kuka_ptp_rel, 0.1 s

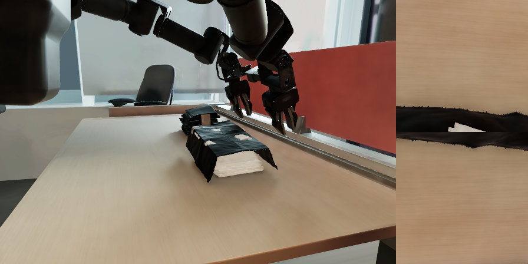R joints -82 -9 101 -62 -29 41 29, 620 5 141, 40 21 -89, 91 0 41, 25. L joints 92 143 65 -56 29 7 -46, 620 276 142, 26 -22 -94, -97 0 -26, 25. Camera 163 -649 296, 27 94 -22, 96 -28 0

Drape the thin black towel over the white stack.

R: PTP_REL {A1 -0.71, A2 -2.76, A3 -2.11, A4 -5.33, A5 1.51, A6 3.27, A7 1.21}
R: GRIP(31.1)
L: PTP_REL {A1 -2.49, A2 -2.49, A3 -0.47, A4 -4.32, A5 -0.32, A6 1.59, A7 -0.61}
L: GRIP(31.2)
